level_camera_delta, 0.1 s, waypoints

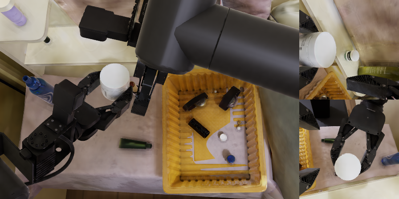R -157 694 241, -37 92 -17, 17 24 96, 78. L -228 755 284, 42 55 72, 82 12 -57, 62. Camera 866, -19 93 30, 98 20 0

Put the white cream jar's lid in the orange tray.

R492494508500500499501 L500500490499500502485
